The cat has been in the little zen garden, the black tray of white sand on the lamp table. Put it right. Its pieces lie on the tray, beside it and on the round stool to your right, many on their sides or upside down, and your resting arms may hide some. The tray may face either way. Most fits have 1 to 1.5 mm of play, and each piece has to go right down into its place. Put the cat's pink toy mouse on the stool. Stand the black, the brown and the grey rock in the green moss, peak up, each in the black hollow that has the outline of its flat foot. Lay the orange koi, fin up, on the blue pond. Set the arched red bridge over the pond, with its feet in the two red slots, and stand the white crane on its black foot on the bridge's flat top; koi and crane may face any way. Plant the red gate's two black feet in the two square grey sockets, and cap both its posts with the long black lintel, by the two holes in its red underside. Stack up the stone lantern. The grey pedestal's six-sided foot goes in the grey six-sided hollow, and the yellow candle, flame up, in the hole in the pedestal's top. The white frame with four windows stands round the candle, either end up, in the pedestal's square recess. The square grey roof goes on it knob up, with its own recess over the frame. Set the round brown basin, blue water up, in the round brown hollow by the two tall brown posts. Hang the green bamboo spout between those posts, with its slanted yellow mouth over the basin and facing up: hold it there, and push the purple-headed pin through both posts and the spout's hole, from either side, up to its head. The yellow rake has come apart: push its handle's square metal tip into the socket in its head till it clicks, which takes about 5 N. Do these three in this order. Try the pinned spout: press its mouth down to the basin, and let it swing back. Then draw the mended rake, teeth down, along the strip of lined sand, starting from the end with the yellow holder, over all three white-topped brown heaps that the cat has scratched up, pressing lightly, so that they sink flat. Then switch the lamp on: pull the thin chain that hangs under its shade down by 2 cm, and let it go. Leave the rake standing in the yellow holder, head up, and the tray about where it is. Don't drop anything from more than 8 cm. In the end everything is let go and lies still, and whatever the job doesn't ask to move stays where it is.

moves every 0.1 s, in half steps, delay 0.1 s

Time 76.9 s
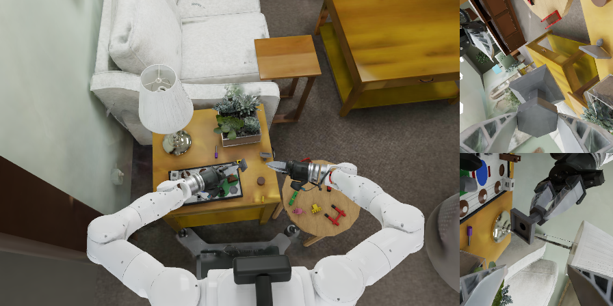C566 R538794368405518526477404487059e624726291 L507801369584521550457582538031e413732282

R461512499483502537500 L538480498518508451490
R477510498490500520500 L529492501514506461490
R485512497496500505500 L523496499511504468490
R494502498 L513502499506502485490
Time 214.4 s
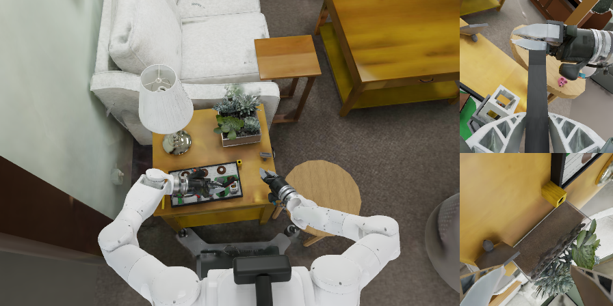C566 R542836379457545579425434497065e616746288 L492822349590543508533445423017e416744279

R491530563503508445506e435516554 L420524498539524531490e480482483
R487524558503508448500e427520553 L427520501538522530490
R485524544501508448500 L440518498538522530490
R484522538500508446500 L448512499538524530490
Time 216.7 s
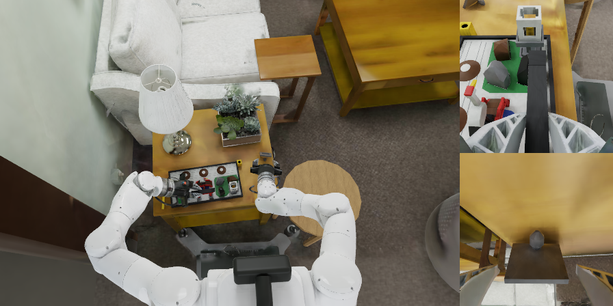C566 R543847396507558581400500509073e588751306 L468835348570571511516500401017e411738275

L502504501
L500504500
L501506498
L501504498
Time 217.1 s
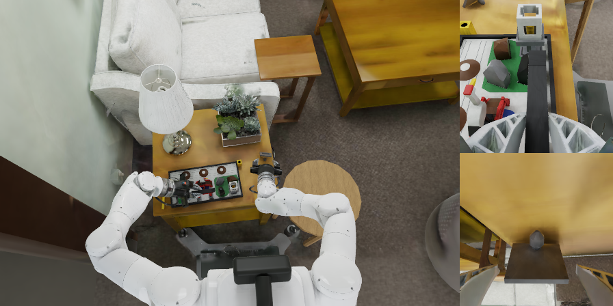C566 R543847396507558581400500509073e587751306 L468836349570571511516500401017e411738275

hold
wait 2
R501514518 L500504500
R503526537497504500500 L500508500
R503528537 L500506500500498500514
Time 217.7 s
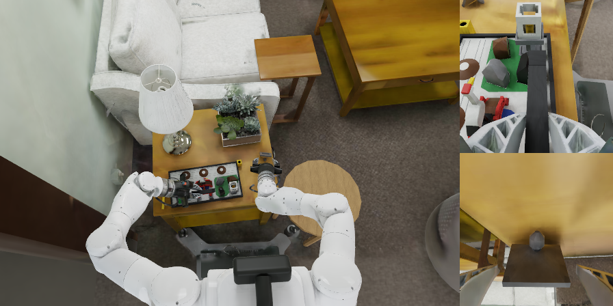C566 R543848397507558581400500508073e587751306 L468837348570571511516500401017e411739275

R495524531 L500502500500498500507
R497518518 L492492497
R498512509 L482484497
R498508503 L472474497
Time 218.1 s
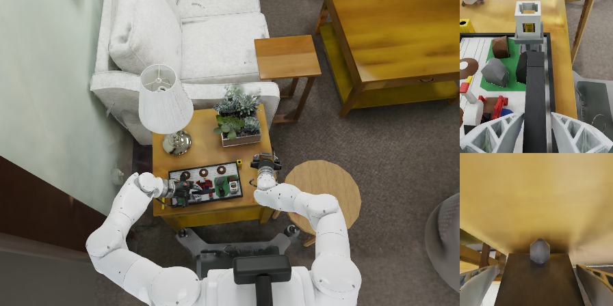C566 R544853404509559581401500511073e580754306 L468837348570571511516500401023e411738275

R497504500 L466464500
R498502499499500502473 L476476502
R498502499499500502473 L490488503
R500502497500500500485 L500496500
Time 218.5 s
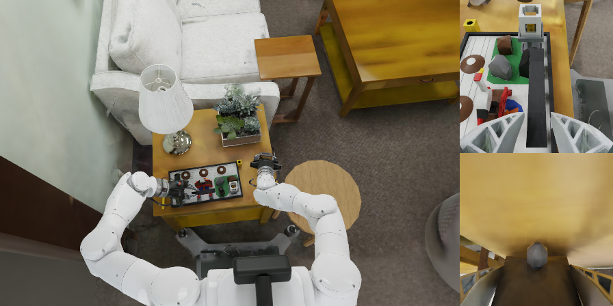C566 R544853405508559580401500510060e579755306 L463833347570571512517500401023e409736273

R501500498500500500490 L499496502
R501500498500500500490 L498496503
R500500500500500500490 L498496503
R503488500 L498496503
R503474500 L498498503
R503462502
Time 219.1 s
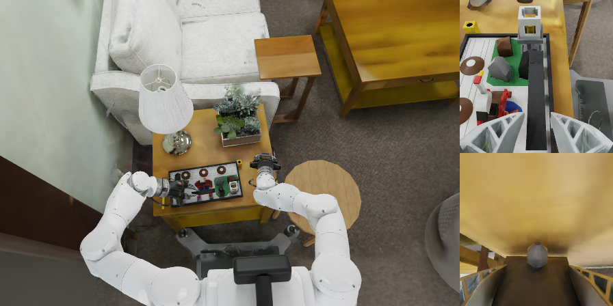C566 R543852404508559580401500510058e580754306 L464832347570571512516500401023e409736273

R506460505
R506466505
R505480504
R503484502
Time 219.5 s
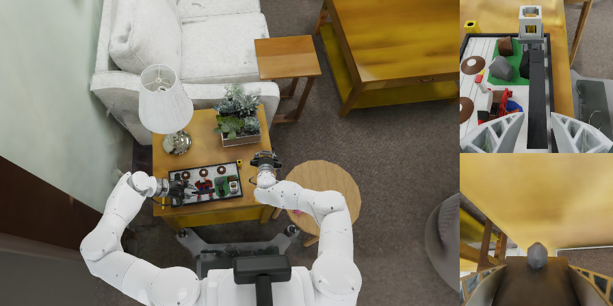C566 R543846404508559580401500510058e584750308 L463832348570571512517500401023e409736273

R503484500
R503482502
R505484504
R503486502
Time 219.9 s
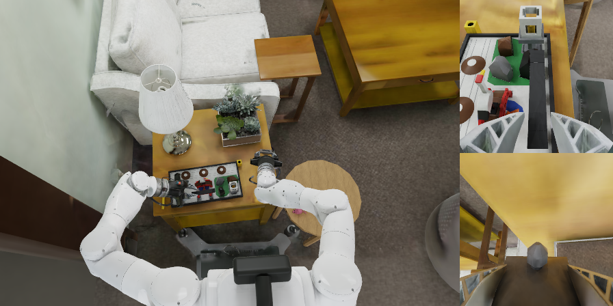C566 R544843404508559580400500510058e586748308 L463832348570571512517500401023e409736273

R502488501
R503488500
R504488501
R503492502
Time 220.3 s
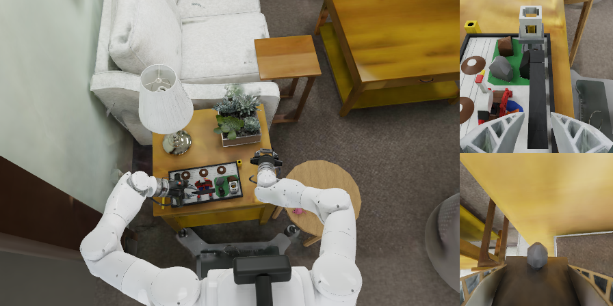C566 R543841404508559580400500510058e587747309 L463832348570571512517500401023e409736273

R503496502
hold
hold
R502492501493498512490
R500486500487494525490
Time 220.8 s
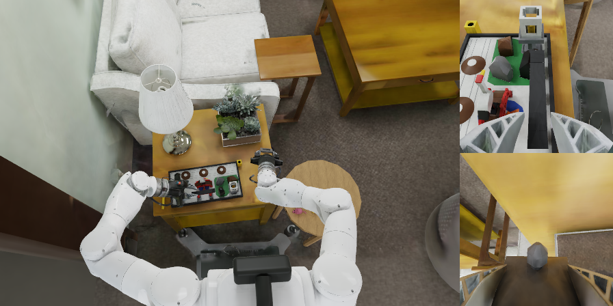C566 R543840404507560580400499509058e589746309 L463832348570571512517500401023e409736273

R506472502478490536490
R510468500474488543490
R513454502474488545490
R512452497474488545490
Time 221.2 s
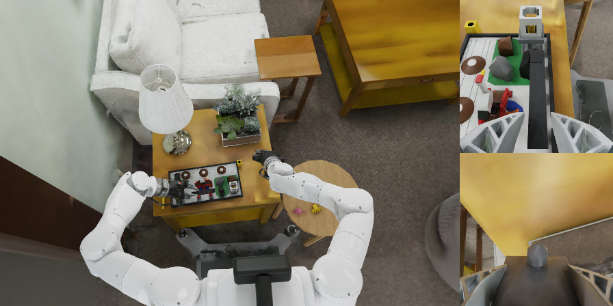C566 R540836402481571567404473502058e601740306 L463832348570571512517500401023e409736273

R504452491476496547490
R499454487476506549490
R488460479475508551490
R484466471476510549490
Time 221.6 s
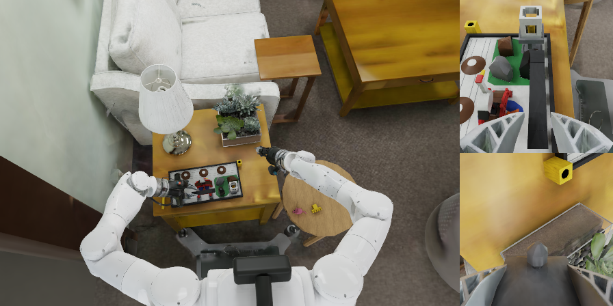C566 R537827399453571553419441507058e611735302 L463832348570571512517500401023e409736273

R480474466475514548490
R476480462473516547490
R472484460472520544490
R471486459471524543490
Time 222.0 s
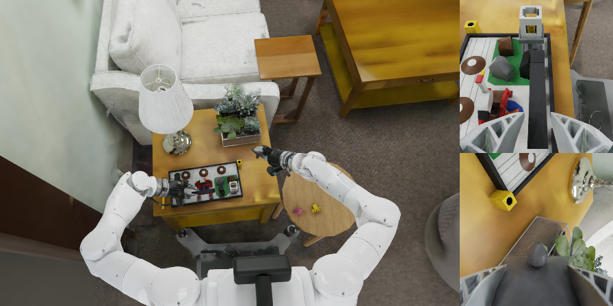C566 R532821393436561547442422523058e614736298 L463832348570571512517500401023e409736273

R469490455469526542490
R469494455469526542490
R467498454469528539490
R467500454467530538490
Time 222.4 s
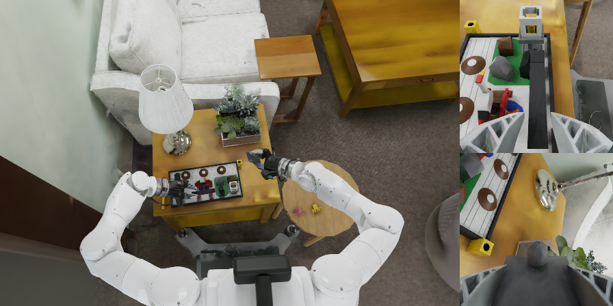C566 R524817384427549548478417551058e617740292 L463832348570571512517500401023e409736273

R464502451467528538490
R465504452467530538490
R467508451470532538490e501538461
R463510448472532539490e498542459
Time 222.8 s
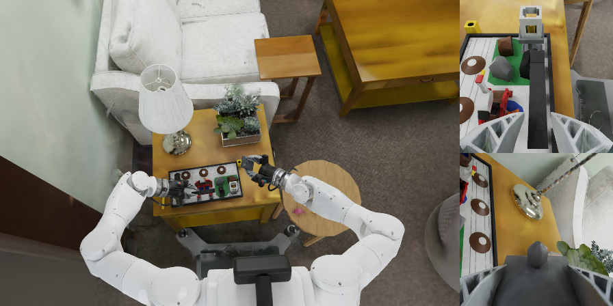C566 R518816377426541553509427568058e619743287 L463832348570571512517500401023e409736273

R461520444472534539490
R459522445474534538490
R459522450479536539490
R462526450479538539490
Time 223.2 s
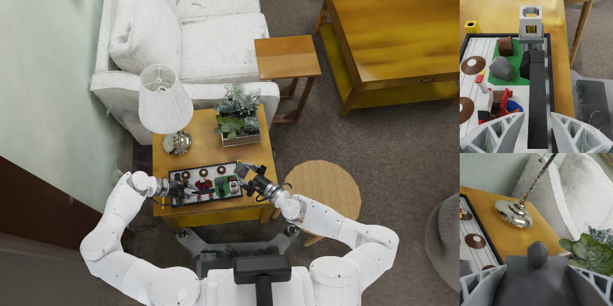C566 R511817369432529567548449571058e616753279 L463832348570571512517500401023e409736273

R463530453480540537490
R465528457483542537490
R469530465484546533490
R474534468485548531490
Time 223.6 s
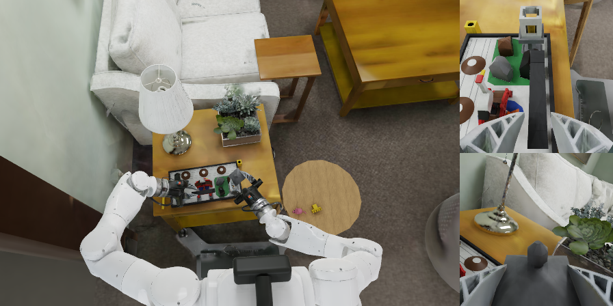C566 R507821363449522583578472556058e607765271 L463832348570571512517500401023e409736273

R478530476486548529490
R480530480486550529490
R482524487488542526490
R482522487489532522490
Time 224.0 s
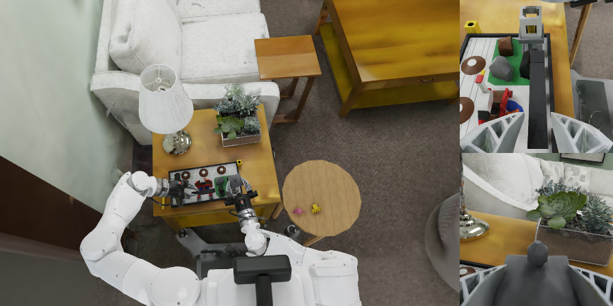C566 R505827360476521595596492526058e591776264 L463832348570571512517500401023e409736273

R492522494493518510490
R494524495498506503490
R498522499
R498520499
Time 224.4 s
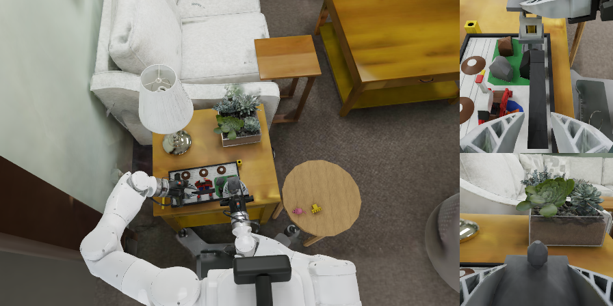C566 R504831359485523596599499516058e582779261 L463832348570571512517500401023e409736273

R497514498
R497512498
R497506498
R497502498
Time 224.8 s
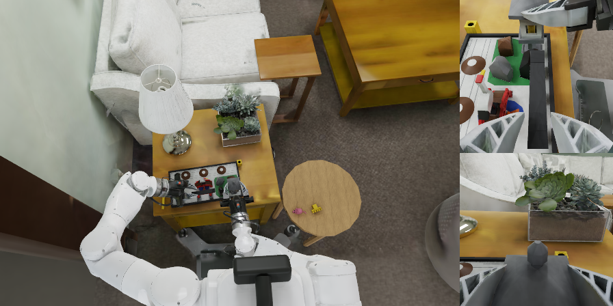C566 R504834359485523596599499516058e581779261 L463832348570571512517500401023e409736273

hold
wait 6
R500504500497500500490
R500508500494498501490
R500508500
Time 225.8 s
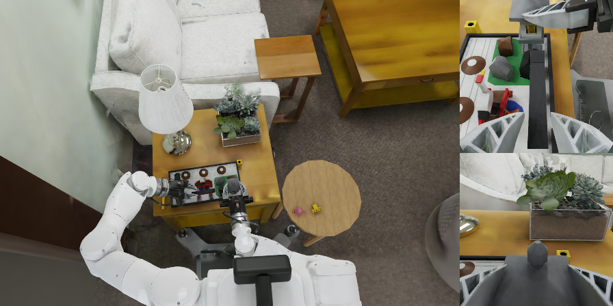C566 R503834359484524596599500516058e581780261 L463832348570571512517500401023e409736273

R508504503
R508504503
R508506503
R506508502
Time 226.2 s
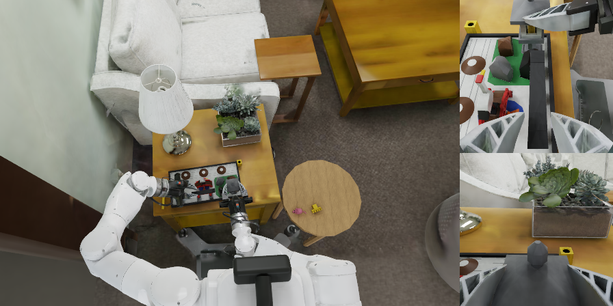C566 R503835358483525595599500517058e581779261 L463832348570571512517500401023e409736273

R505508504
R506508502
R506508502
R506508502
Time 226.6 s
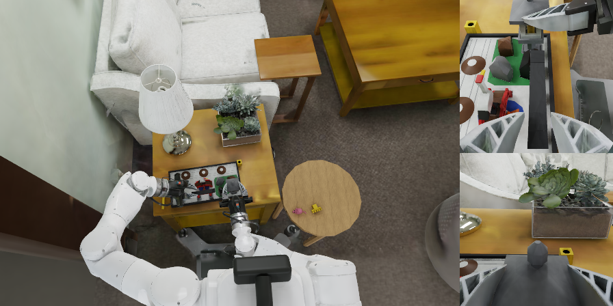C566 R503835359483524596599501517058e581779261 L463832348570571512517500401023e409736273

R507508500
R506508499
R506508499
R507508500
R507508500
R506508499
R506508499
R506508499
R506508499
R507508500
R507502500
R510498500
R510498500
R507498500
R503500502
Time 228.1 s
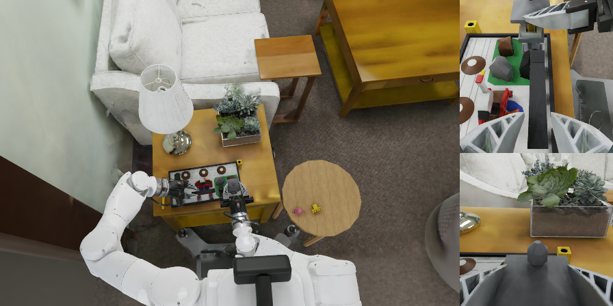C566 R504835359483525595599500517058e582779261 L463832348570571512517500401023e409736273

R503502502
R503506502
R502508501
R498508499
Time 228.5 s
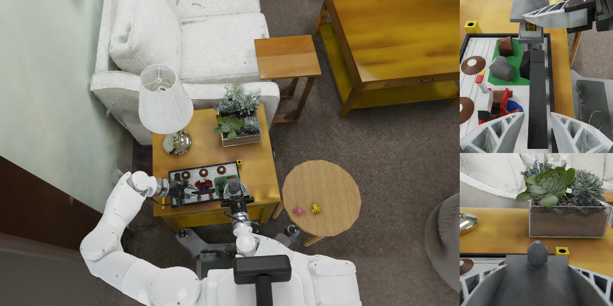C566 R504835359484525596599500516058e582779261 L463832348570571512517500401023e409736273

R498508499
R501508498
R501508498
R501508498
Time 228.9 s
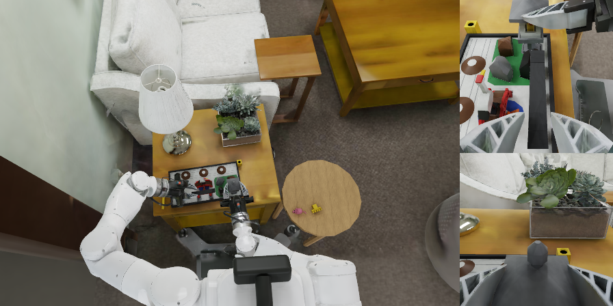C566 R504835359484524596599501517058e581779261 L463832348570571512517500401023e409736273

R503508500
R504508498
R504508498
R504508498
R504508498
R504508498
R504508498
R504508498
R501506498
R501502498
R500500497
R498496499
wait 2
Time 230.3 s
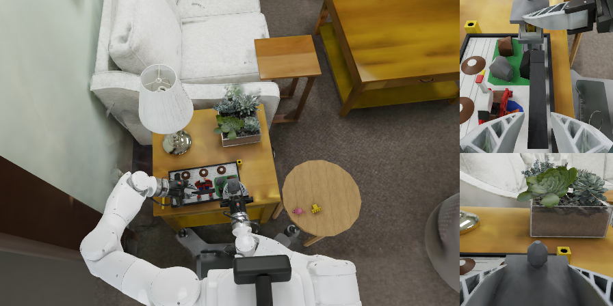C566 R504835359484525595599500517058e581779261 L463832348570571512517500401023e409736273

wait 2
R500500500
hold
R501502498
R501504498
R500504500
R498504499
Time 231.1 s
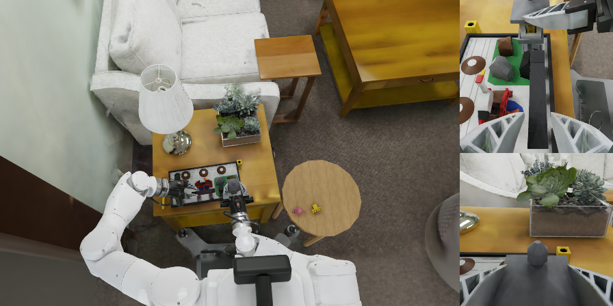C566 R504835359484525595599500516058e582779261 L463832348570571512517500401023e409736273

R497504500
R496502499
R496500499
R496498499
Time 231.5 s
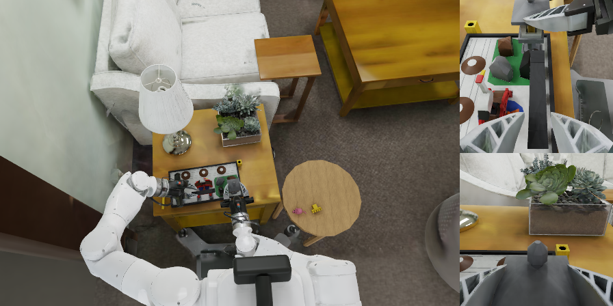C566 R504836359484525595599500516058e581779261 L463832348570571512517500401023e409736273

R496498499
hold
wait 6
R500500500500502500514 L490488497501486498500
R500500500500502500507 L480476493505474496500
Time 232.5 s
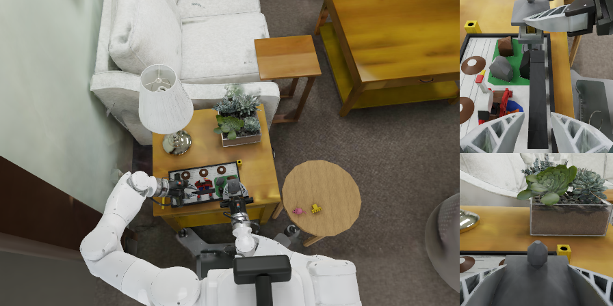C566 R504836358484525595599500517058e581779261 L463832348570571512517500401023e409736273

R502498491 L451480479506460495500
R506496482 L435488467506450495500
R508494466 L415504457505446494500
R513494455 L411514452505446494500
